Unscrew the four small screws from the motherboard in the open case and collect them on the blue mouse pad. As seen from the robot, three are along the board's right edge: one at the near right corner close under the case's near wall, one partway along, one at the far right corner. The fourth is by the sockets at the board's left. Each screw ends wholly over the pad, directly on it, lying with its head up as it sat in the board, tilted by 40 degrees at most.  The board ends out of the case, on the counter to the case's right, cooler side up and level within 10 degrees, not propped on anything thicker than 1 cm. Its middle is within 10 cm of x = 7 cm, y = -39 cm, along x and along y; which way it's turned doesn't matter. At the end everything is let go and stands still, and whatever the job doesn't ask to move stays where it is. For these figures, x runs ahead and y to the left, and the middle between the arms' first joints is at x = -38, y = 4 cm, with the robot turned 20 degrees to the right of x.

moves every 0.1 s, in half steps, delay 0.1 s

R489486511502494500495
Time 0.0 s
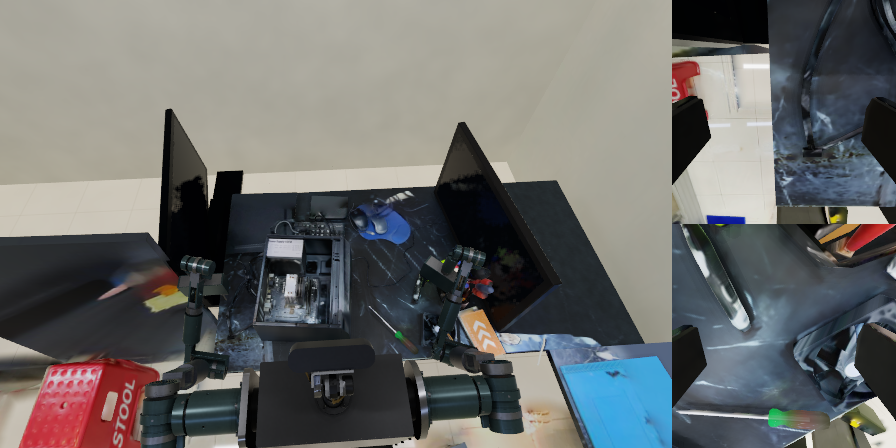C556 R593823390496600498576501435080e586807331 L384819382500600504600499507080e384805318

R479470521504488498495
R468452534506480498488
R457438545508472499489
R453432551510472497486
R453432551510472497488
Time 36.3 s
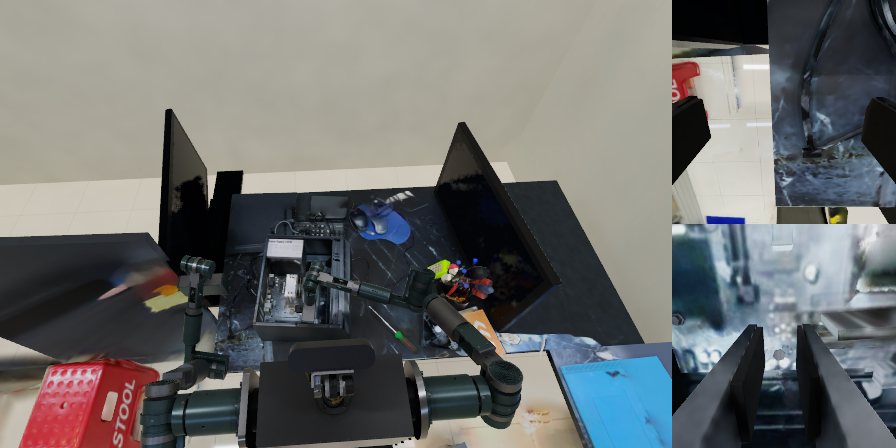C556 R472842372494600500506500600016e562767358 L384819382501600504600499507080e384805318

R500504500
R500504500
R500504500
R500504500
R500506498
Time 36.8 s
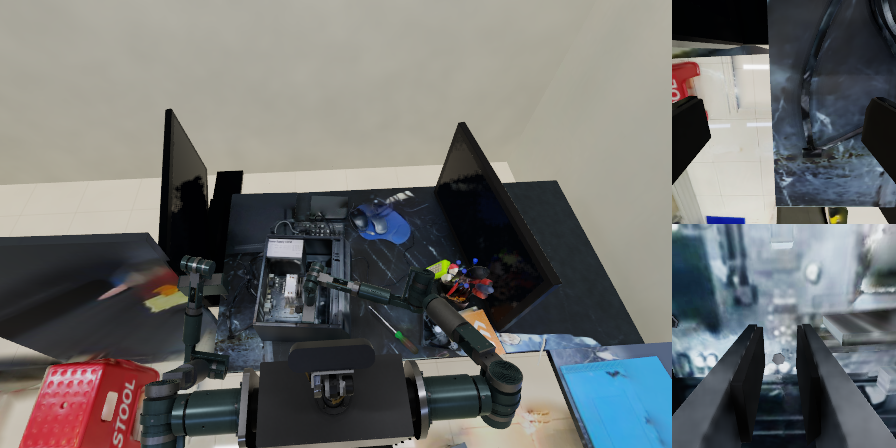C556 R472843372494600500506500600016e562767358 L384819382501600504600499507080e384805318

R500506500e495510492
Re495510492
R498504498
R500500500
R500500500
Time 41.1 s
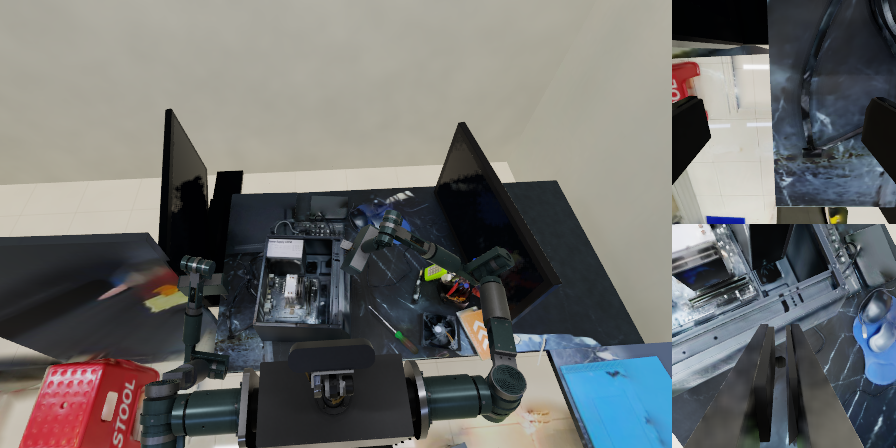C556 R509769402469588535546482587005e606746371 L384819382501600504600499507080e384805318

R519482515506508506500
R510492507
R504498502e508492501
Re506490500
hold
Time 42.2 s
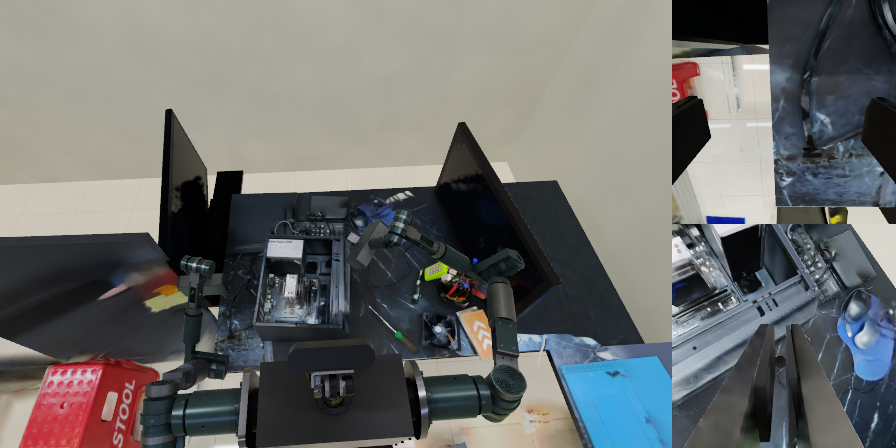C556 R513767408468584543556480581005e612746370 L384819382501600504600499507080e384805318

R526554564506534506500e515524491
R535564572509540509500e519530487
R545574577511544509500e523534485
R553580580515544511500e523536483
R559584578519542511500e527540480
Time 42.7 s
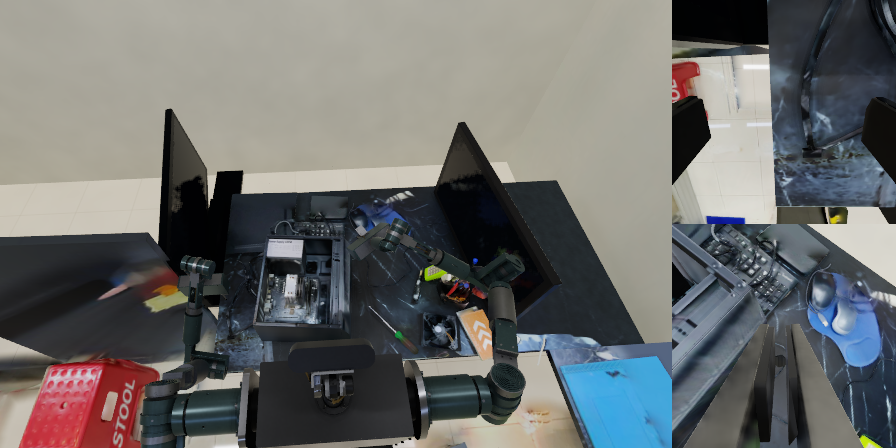C556 R522783427480577561582480553005e616753367 L384819382501600504600499507080e384805318

R567586574521540511500e527540478
R568588564523536511500e530540474
R569586554525530512500e530540472
R565582542527522512500e532538470
R558584528525516512500e532536468
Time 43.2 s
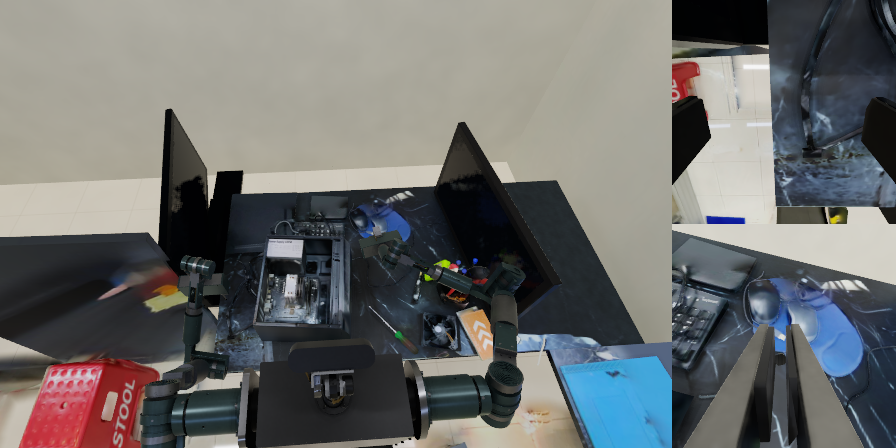C556 R540804446496558582597484517005e624764361 L384819382501600504600499507080e384805318

R549582513525510512500e528536468
R540578501523502510500e530532468
R531576490519496509500e528528468
R521574479515490511500e528526468
R514574469509488509500e526522470
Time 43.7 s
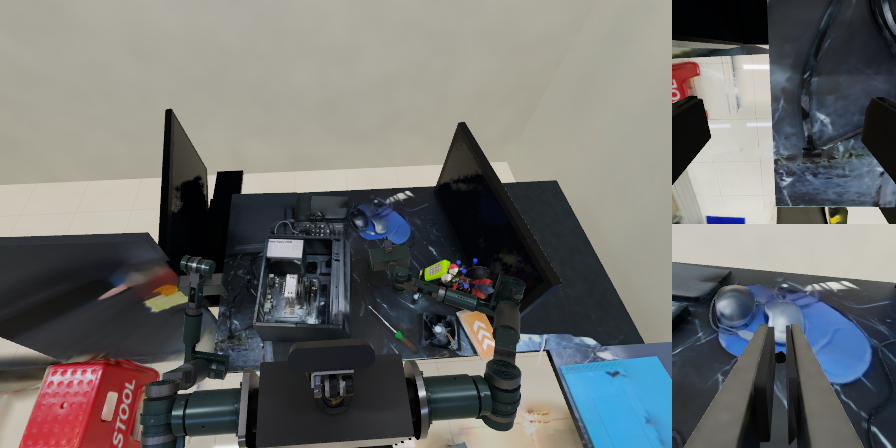C556 R550824449493537593599493511005e632773352 L384819382501600504600499507080e384805318

R510570465506486506500e522518473
R503562460504486506500e520516475
R503556460502488506500e515514479
R500546466500488504500e513510483
R502534474500490502500e511506487
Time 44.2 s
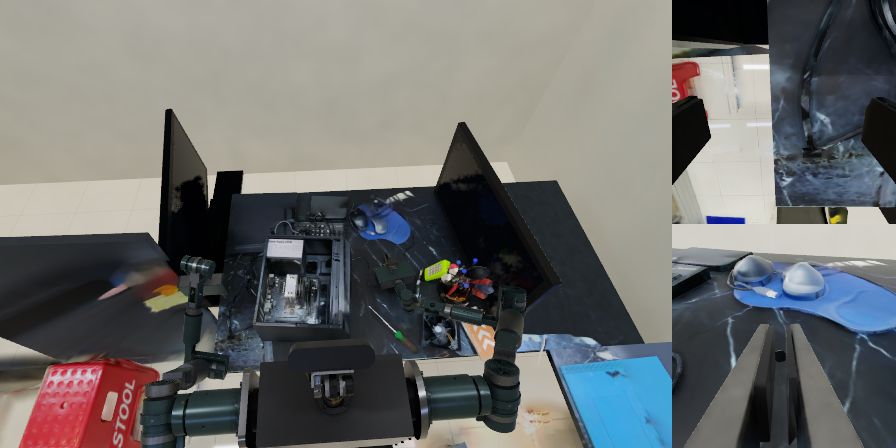C556 R551840439478531593597499523005e637777346 L384819382501600504600499507080e384805318

R501520484e506504492
R500508494e502500498
hold
hold
hold
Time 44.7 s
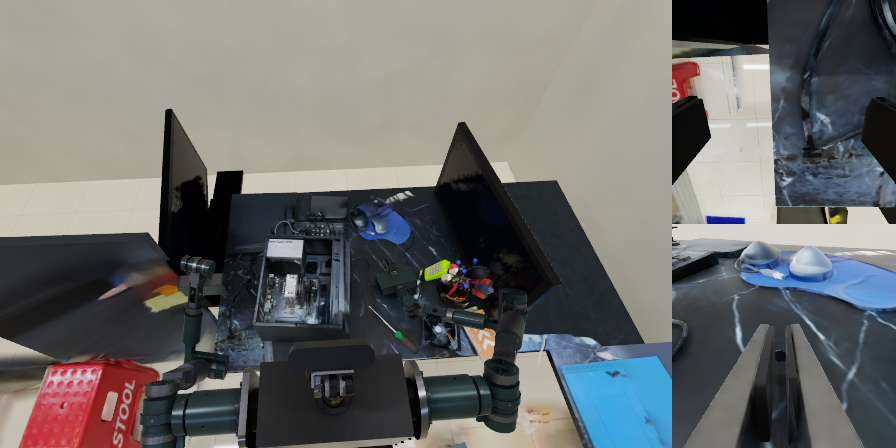C556 R552844436475531592596499526005e638778344 L384819382501600504600499507080e384805318

hold
R500502500
R500504500
R502506500
R500504500
R500506500
R500506500
R500504500
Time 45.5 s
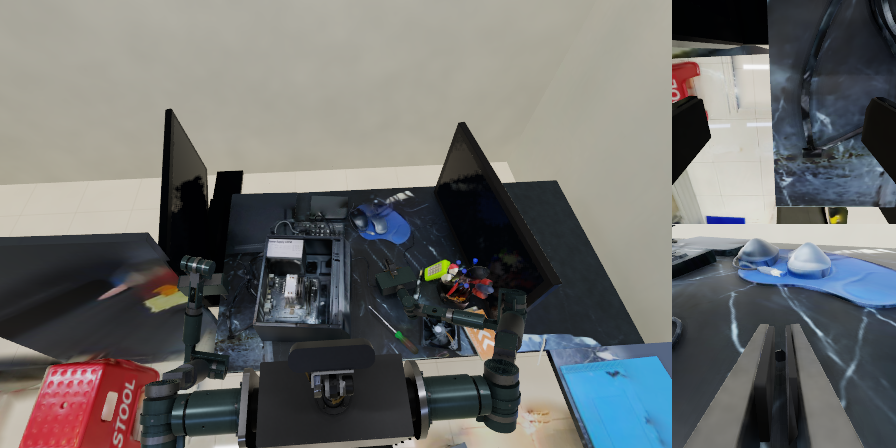C556 R552845437475530592597499526005e638778344 L384819382501600504600499507080e384805318

R498504500
R498506500
R500506498
R500504500
R500504500
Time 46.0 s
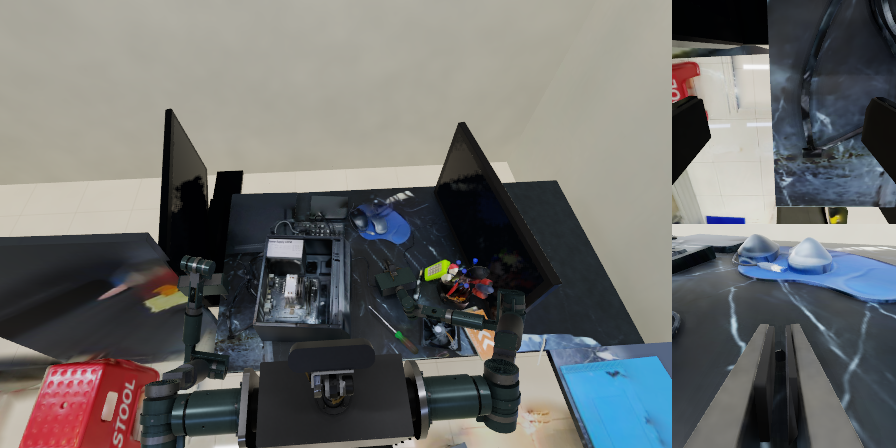C556 R552847436475530592597499526005e637779344 L384819382501600504600499507080e384805318

R500504500
R500506500
R500500500
R500500500
hold
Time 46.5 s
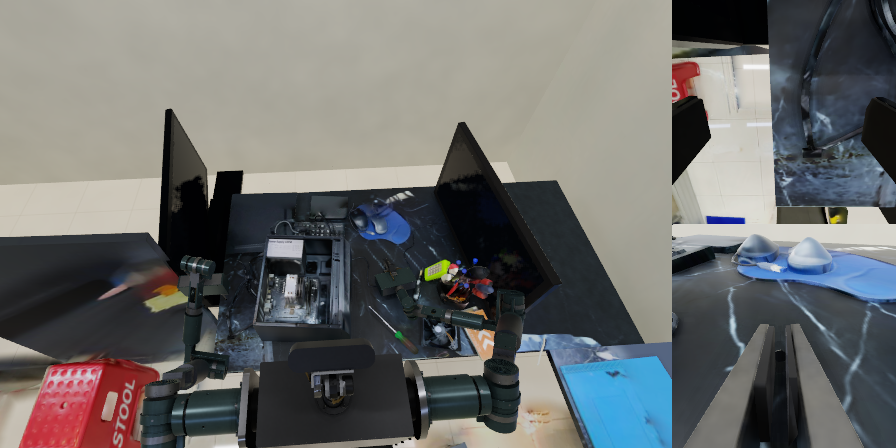C556 R552847437475530592597499526005e637779343 L384819382501600504600499507080e384805318

hold
R500500500500500500514
R500498500500500500511
hold
hold
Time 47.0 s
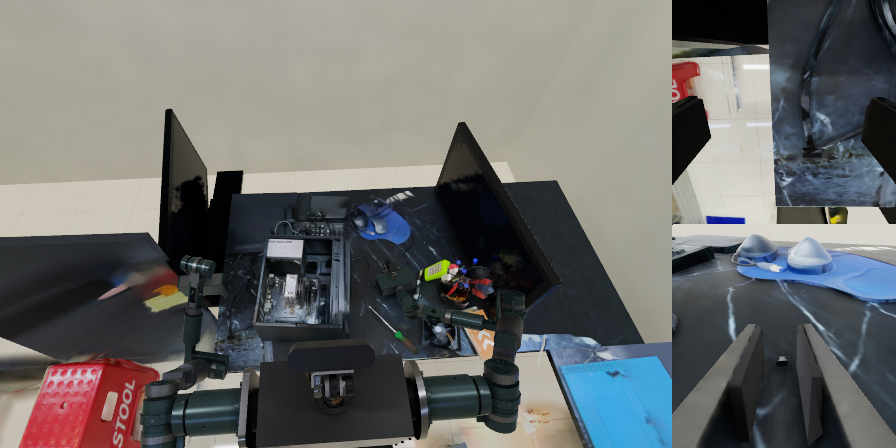C556 R552847437475530592597499526017e637779344 L384819382501600504600499507080e384805318

R500496500
R500492500
R500476500498500500500
R500460500494500498500
R500454502484500495500
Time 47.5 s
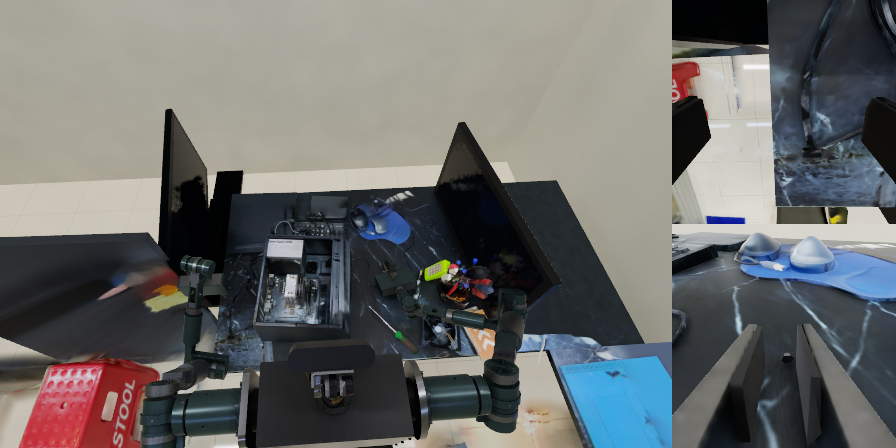C556 R552845436475533591596499526016e638777345 L384819382501600504600499507080e384805318

R502452502474500494500
R502454506478500495500
R502462506484500495500
R500474504488500497500
R500480504492500497500
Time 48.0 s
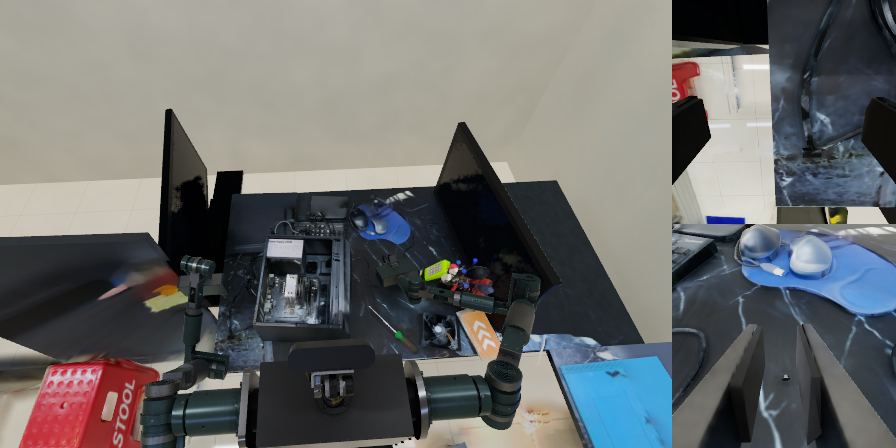C556 R552835436477551583597500526016e642763351 L384819382501600504600499507080e384805318

R500490502
R500494504
hold
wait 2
R502498504e500500500
R509498519500504494500e494502504
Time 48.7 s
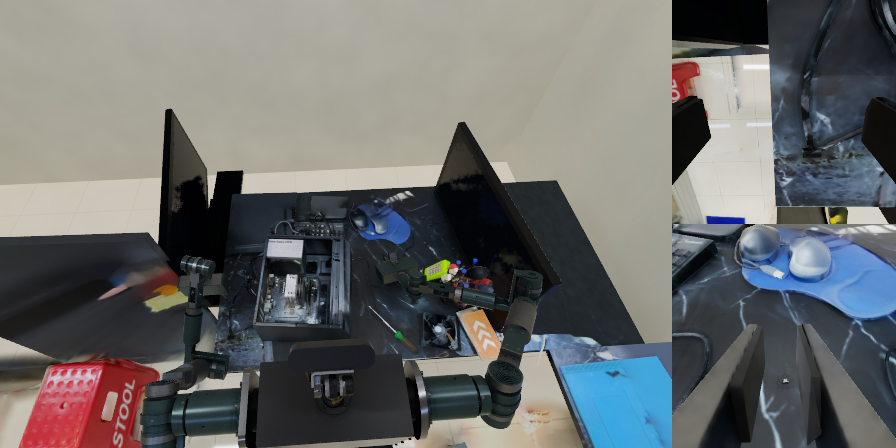C556 R552834436478554582596500526016e642760353 L384819382501600504600499507080e384805318

R520498537501508488500e485506509
R527496554499510486500e477506513
R532496562497514484500e471508516
R538496567495516482500e463510520
R538498565489518479500e457510521
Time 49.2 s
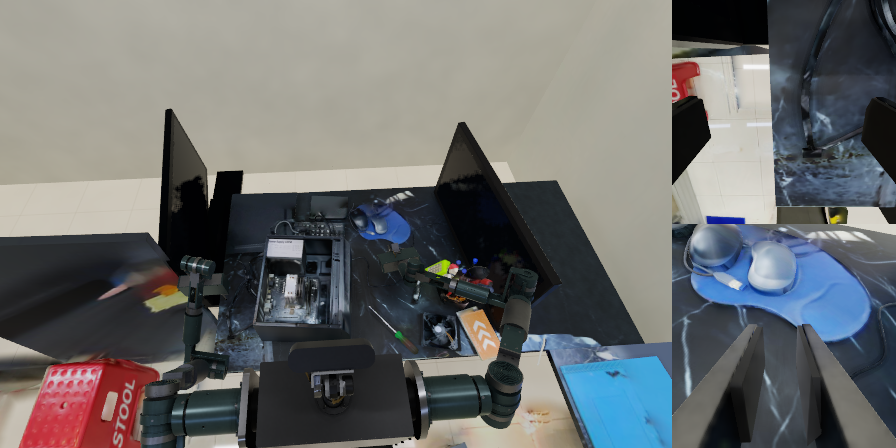C556 R560833449493557582598487517016e636762355 L384819382501600504600499507080e384805318

R538502559483518479500e450510523
R537506546477518481500e448508523
R530512532471514484500e444508523
R519518517465510488500e445506521
R510524501460508491500e441506520
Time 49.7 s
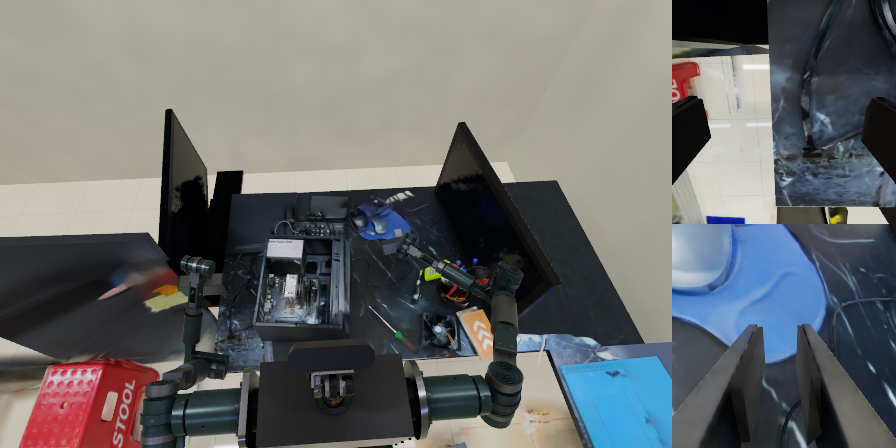C556 R570836460517573566595470508016e623764361 L384819382501600504600499507080e384805318

R493528486458504497500e441504516
R480528471456500501500e441502516
R466526460455496507500e443500512
R457524453457492511500e447500511
R451520449459490513500e451498509
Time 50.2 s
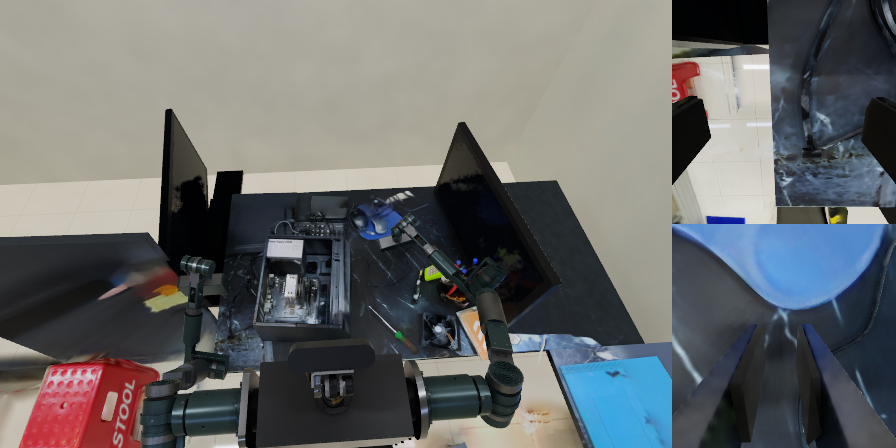C556 R566844453517594531595476520016e608765365 L384819382501600504600499507080e384805318

R449516449463490516500e455498507
R453510453471490516500e466498504
R456504461477490515500e474498502
R468502472483492511500e476498502
R479500483490496507500e486500501
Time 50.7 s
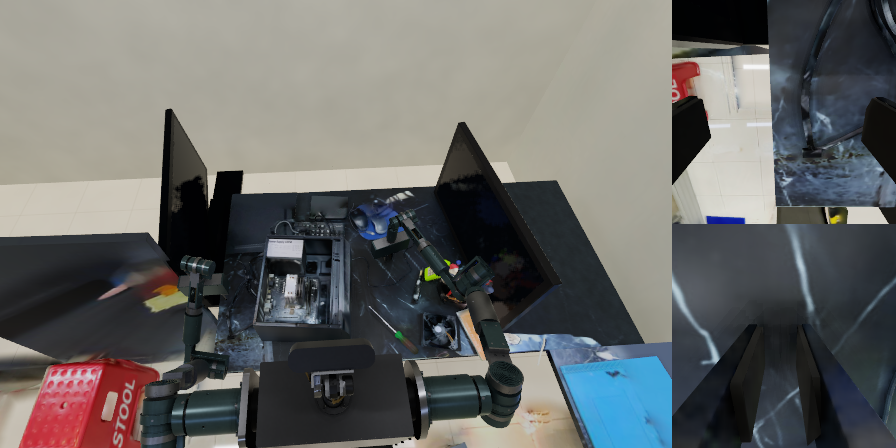C556 R554848440502600502594497534016e598764366 L384819382501600504600499507080e384805318

R494500494e494500500
hold
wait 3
R500502500
R498504500
R500504498
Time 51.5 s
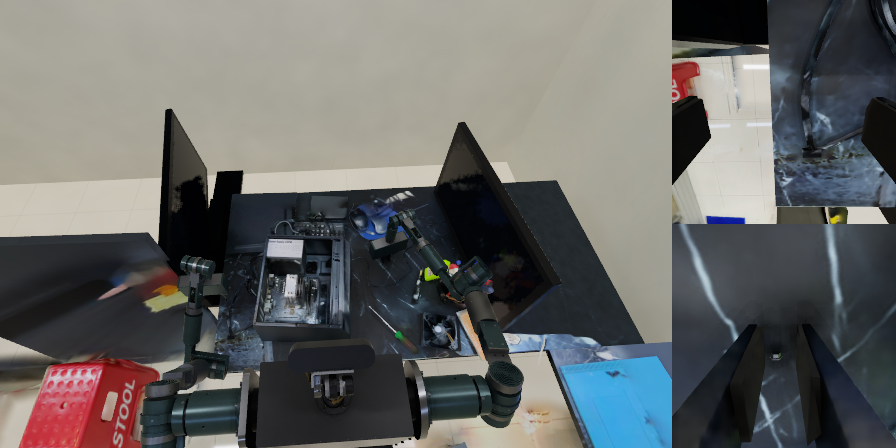C556 R552848438500600499594500535016e597764367 L384819382501600504600499507080e384805318

R498504496
R498504498
R500504498
R500504498
R500504498
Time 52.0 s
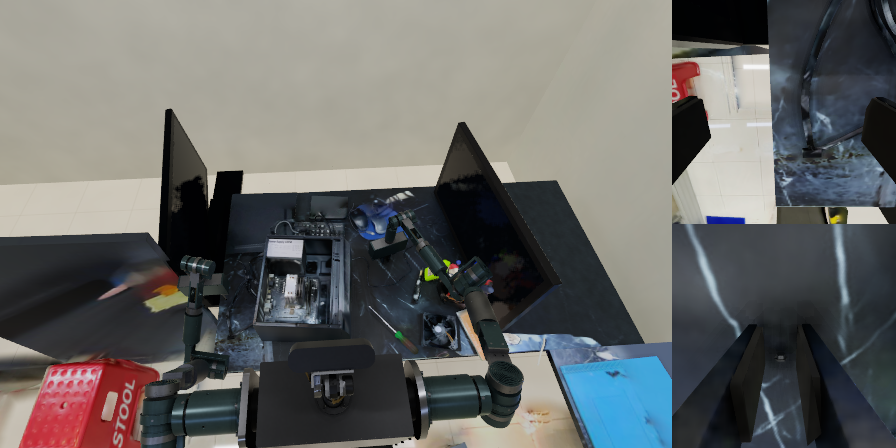C556 R552848438500600499593500536016e596764366 L384819382501600504600499507080e384805318

R500504500
R500506500
R500506500
R500504500
R498504498
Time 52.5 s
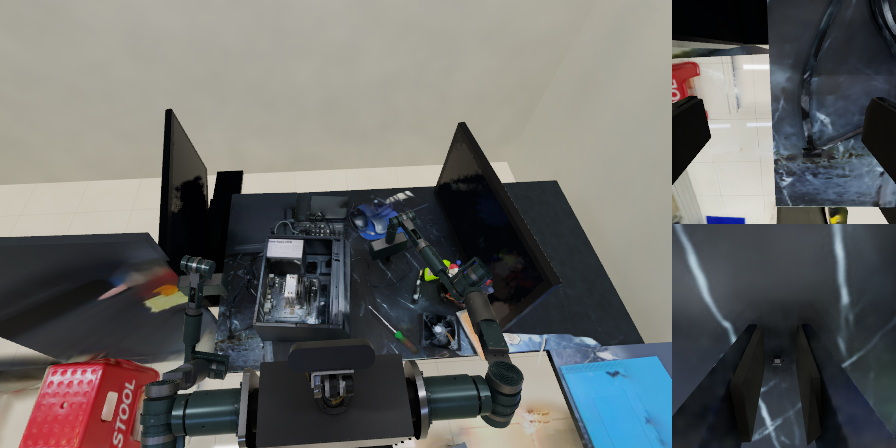C556 R552849438500600499594500535016e597765366 L384819382501600504600499507080e384805318

R498506500
R500504500
hold
R500500500
R500498500
R500498500
R500500498500500500494
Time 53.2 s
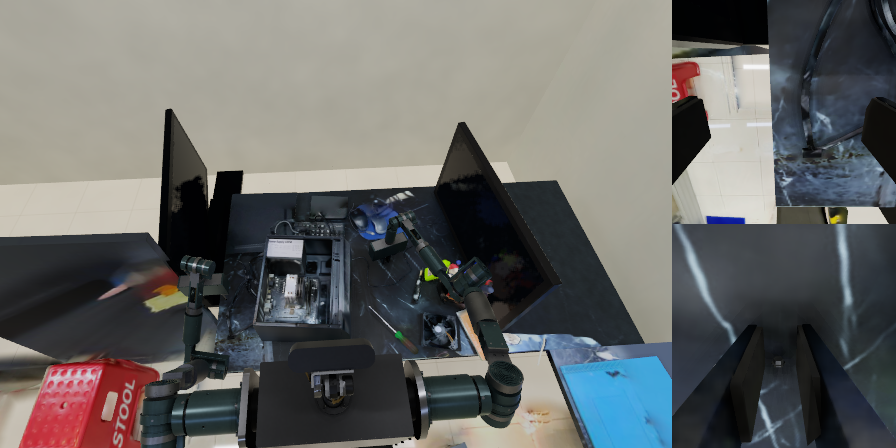C556 R552850438500600499593500535016e596765366 L384819382501600504600499507080e384805318

R500500500500500500494
R500500500500500500493
R500500500500500500494
R502500500500500500495
R500500500500500500495
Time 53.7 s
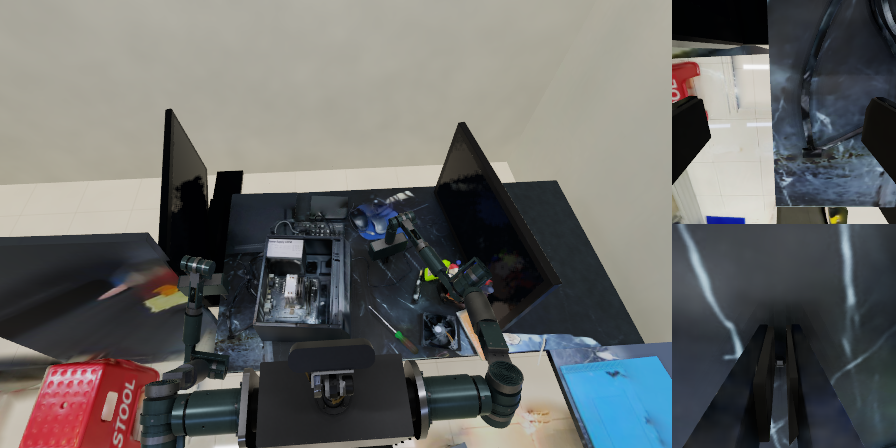C556 R552850438500600500593500536005e597765366 L384819382501600504600499507080e384805318

hold
R502482506504500502504
R505462510508502503500
R511440523518506505500
R514424535526506508500
R518434531522506507500
R512448525518506507500
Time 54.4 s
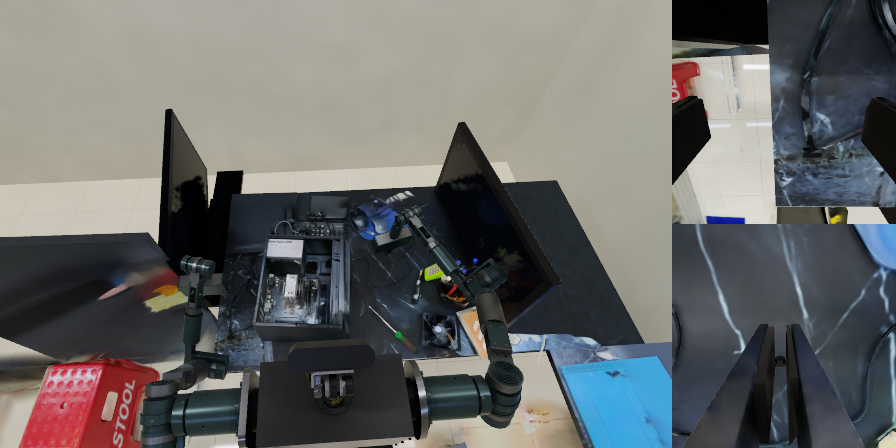C556 R554836443495599514595500532005e608765365 L384819382501600504600499507080e384805318

R509464517514504503500
R505476510508502503500
R502488504
hold
hold
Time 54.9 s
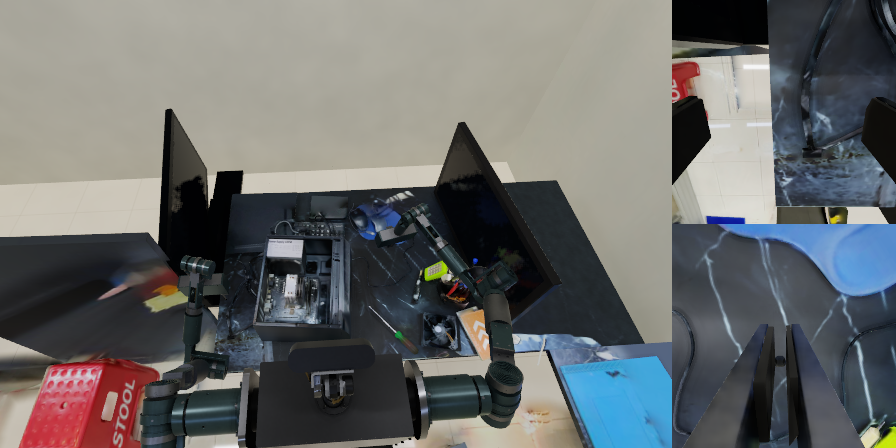C556 R555829447493597522596500530005e614764364 L384819382501600504600499507080e384805318

hold
R503504508504502498500e500502498
R514514527510508499500e502508496
R527526546518516499500e507516490
R540536563528522498500e511526485
R549540575534522498500e513532481
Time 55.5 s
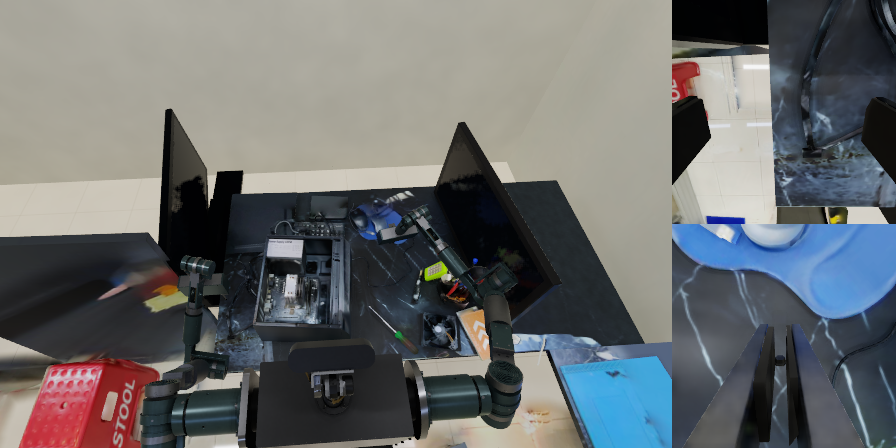C556 R559832455496594535598496521005e615766363 L384819382501600504600499507080e384805318

R555540580540522501500e513536477
R555534578544520501500e518538473
R552528569544512501500e516538471
R542524557544506505500e518540469
R531520542542500507500e518538467
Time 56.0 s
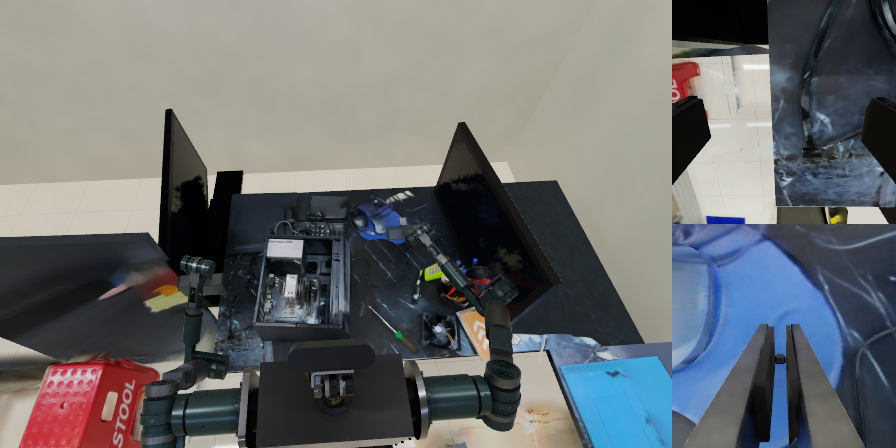C556 R573840477503571570600494502005e619776356 L384819382501600504600499507080e384805318

R516516531538494506500e514534469
R505518514530490506500e512530471
R496518504524486506500e512526473
R490520493518488505500e510520477
R491516489512490505500e507514482
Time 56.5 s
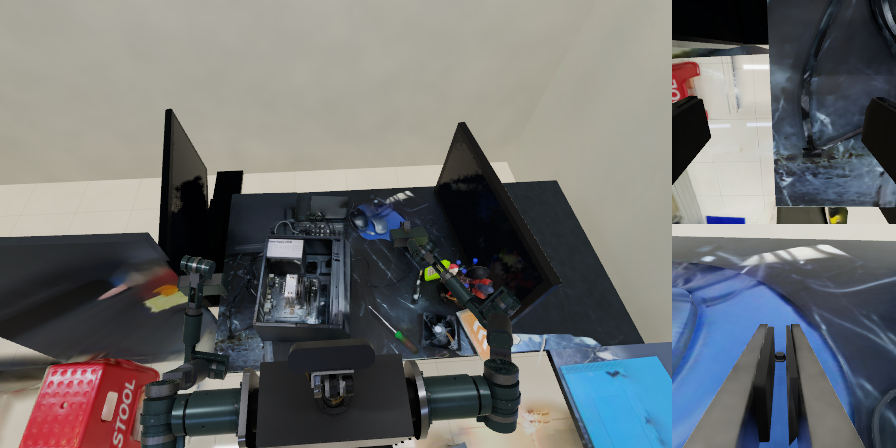C556 R575843483493546588600499509005e623784349 L384819382501600504600499507080e384805318

R493510492506492502500e505508490
R500504498e502504496
hold
hold
hold
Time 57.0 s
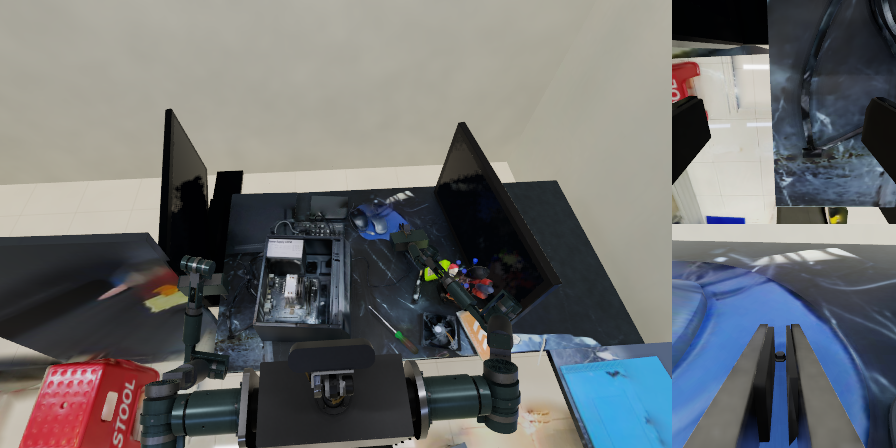C556 R574845482488542590599500513005e624786347 L384819382501600504600499507080e384805318

hold
R502502498
R500504498
R500506498
R500504498
R500504498
R500504500
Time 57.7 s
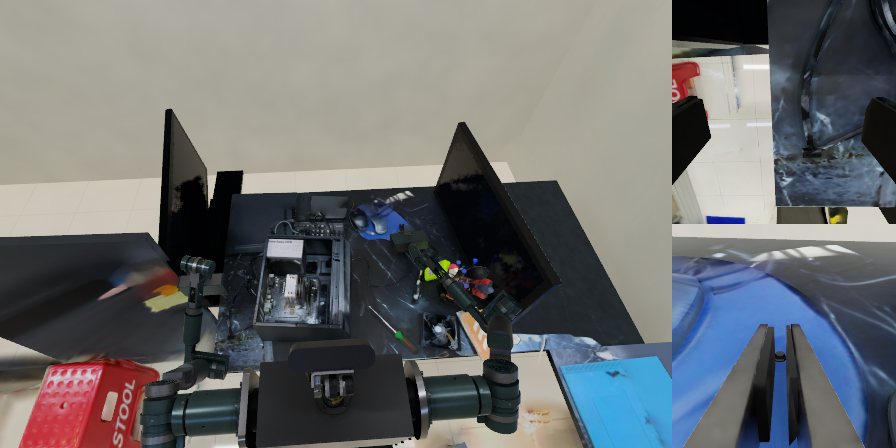C556 R574846481489542590599499513005e624786346 L384819382501600504600499507080e384805318

R500504500
R500504498
R500506498
R500506498
R500500500
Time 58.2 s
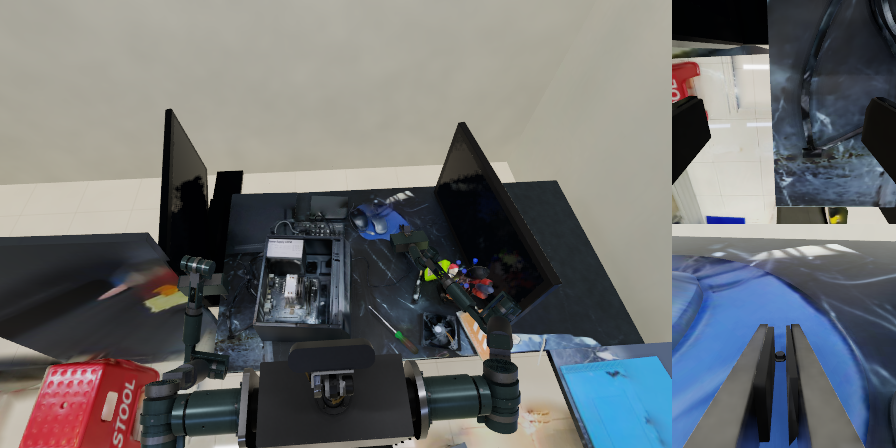C556 R574846481488542590599499513005e623787346 L384819382501600504600499507080e384805318

R500500500
hold
hold
R500500500500500500514
R500498500500500500510
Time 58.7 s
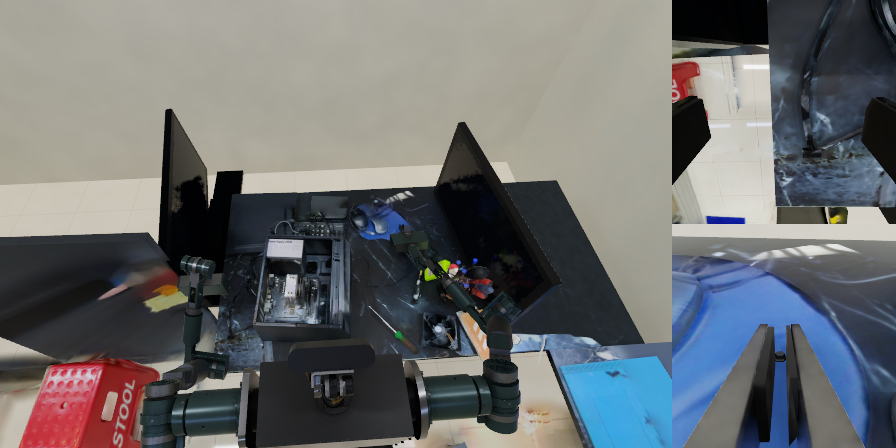C556 R574846481488542590599500513010e623787346 L384819382501600504600499507080e384805318

hold
hold
R500494500
R500492500
R501476490
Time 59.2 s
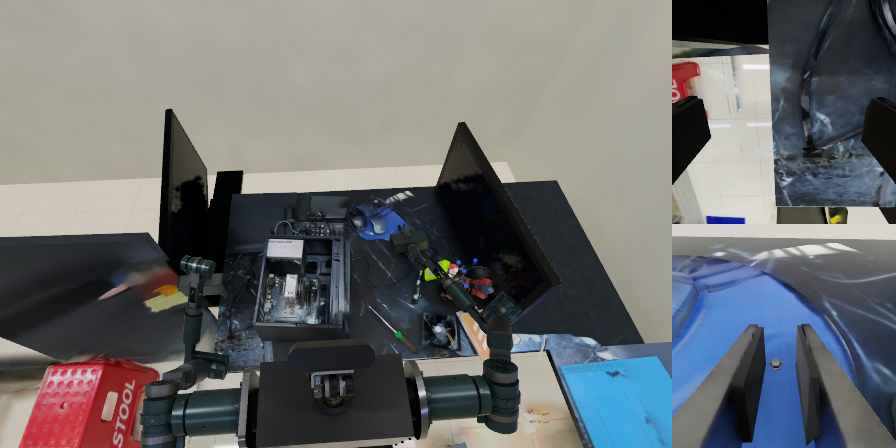C556 R574846481488542590599500513016e624786346 L384819382501600504600499507080e384805318

R501460480
R490442471496492494500
R476426462495486490500
R460422463493480486500
R450422467489476481500
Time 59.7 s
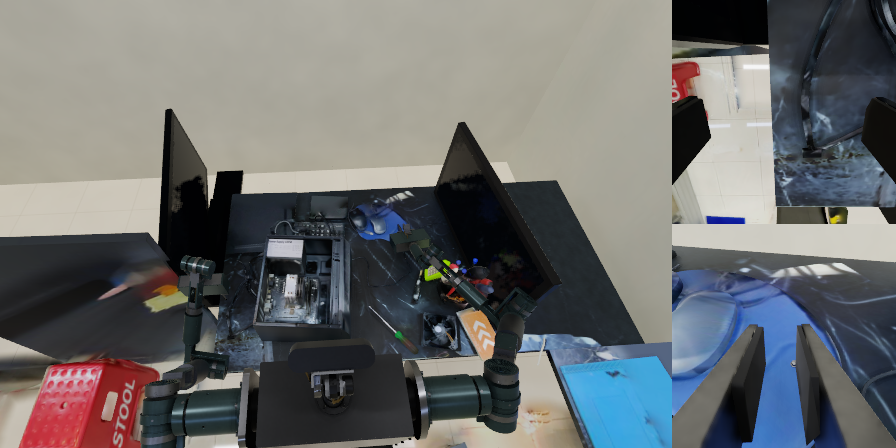C556 R570834473484547587598496520016e634778347 L384819382501600504600499507080e384805318

R448420467489476481500
R448422469489476483500
R448426469489476483500
R448424469491476481500
R446424467489476481500
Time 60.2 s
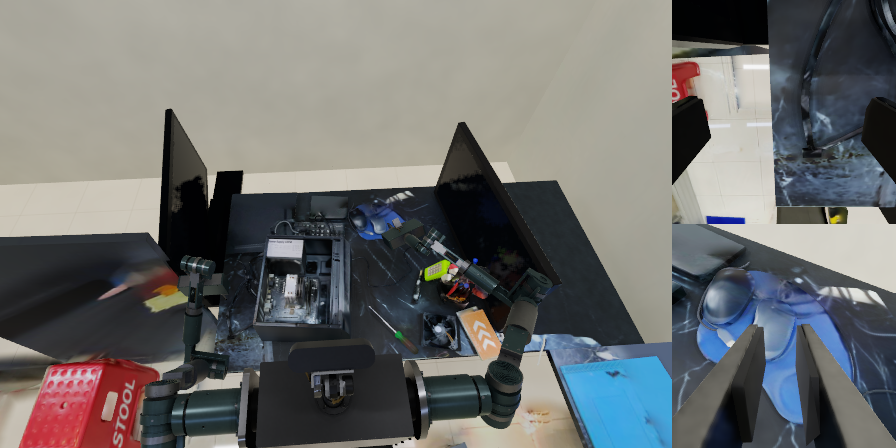C556 R556815463475560576589483543016e640759355 L384819382501600504600499507080e384805318

R448422467489476483500
R446422467489476483500
R446424467489476483500
R453436475493480488500
R463448480495484490500
